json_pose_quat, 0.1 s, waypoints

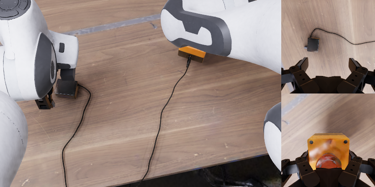R 606 -192 112, -1 0 -100, -55 -84 0, 69. L 523 192 172, -2 0 -100, -98 22 2, 85. Camera 114 67 1046, 37 -8 -93, -21 -98 0
{"right": {"position": [0.606, -0.192, 0.112], "rotation": [0.001, 0.959, -0.285, -0.004], "gripper": 0.069}, "left": {"position": [0.523, 0.192, 0.172], "rotation": [0.008, 0.625, -0.780, -0.004], "gripper": 0.085}}

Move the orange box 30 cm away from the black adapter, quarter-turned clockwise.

{"right": {"position": [0.609, -0.220, 0.102], "rotation": [0.001, 0.942, -0.335, -0.004], "gripper": 0.029}, "left": {"position": [0.548, 0.186, 0.156], "rotation": [0.006, 0.628, -0.778, -0.005]}}
